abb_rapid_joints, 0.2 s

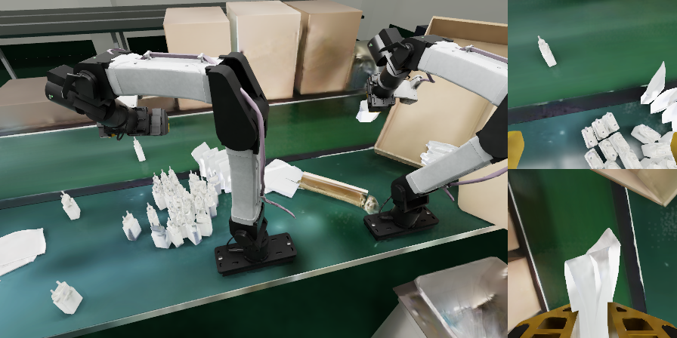R joints 7 63 65 -60 19 109, 275 -226 243, 55 -25 -80, -77 21 -60, 14. L joints 60 90 88 -69 45 63, 265 442 263, 72 -14 -68, -18 -98 1, 94. Camera -361 305 613, 74 -19 -65, -24 -97 0
T_ROB_R: MoveAbsJ [7.3,63.2,65.4,-59.5,18.9,108.8], vmax, fine, tool0;
T_ROB_R: g_MoveTo 14.5;
T_ROB_L: MoveAbsJ [60.3,90.4,87.8,-68.6,44.7,62.6], vmax, fine, tool0;
T_ROB_L: g_MoveTo 94.0;

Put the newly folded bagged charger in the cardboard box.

T_ROB_R: MoveAbsJ [-0.3,58.6,62.3,-57.6,18.2,105.2], vmax, fine, tool0;
T_ROB_R: g_MoveTo 0.0;
